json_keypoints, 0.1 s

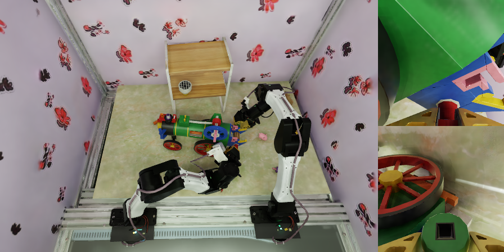R 395 -186 115, -15 63 -76, -11 -78 -62, 32. L 263 -139 124, 90 -38 -19, -11 -63 77, 14. Camera -129 44 961, 53 1 -85, -1 -100 -2
{"right": {"points": [412.9, -261.4, 206.5, 398.2, -165.9, 130.8, 392.4, -206.1, 98.8]}, "left": {"points": [154.4, -93.4, 146.4, 261.2, -149.9, 136.6, 264.7, -128.5, 110.6]}}

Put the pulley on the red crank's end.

{"right": {"points": [412.6, -261.4, 206.8, 396.0, -178.3, 121.2, 393.8, -193.9, 108.9]}, "left": {"points": [154.5, -93.4, 146.5, 261.3, -149.3, 135.8, 264.7, -129.3, 111.6]}}
